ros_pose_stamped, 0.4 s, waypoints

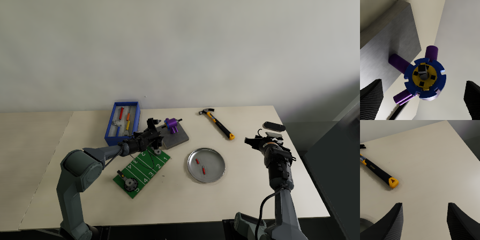R 288 -420 265, 71 -28 -65, -37 -93 -1, 47. L 464 32 137, 76 -36 -53, 61 12 79, 86. Camera -111 -55 895, 64 -2 -77, -4 -100 0
right_pose: {position: {x: 0.2883, y: -0.4198, z: 0.2653}, orientation: {x: 0.892, y: -0.172, z: 0.411, w: 0.076}}
right_gripper: {position: 0.0469}
left_pose: {position: {x: 0.4639, y: 0.0318, z: 0.1371}, orientation: {x: 0.639, y: 0.599, z: 0.177, w: 0.450}}
left_gripper: {position: 0.0858}

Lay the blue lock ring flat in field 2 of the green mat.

right_pose: {position: {x: 0.2883, y: -0.4198, z: 0.2654}, orientation: {x: 0.892, y: -0.172, z: 0.411, w: 0.076}}
right_gripper: {position: 0.0465}
left_pose: {position: {x: 0.4722, y: 0.0153, z: 0.1348}, orientation: {x: 0.580, y: 0.641, z: 0.156, w: 0.478}}
left_gripper: {position: 0.0865}
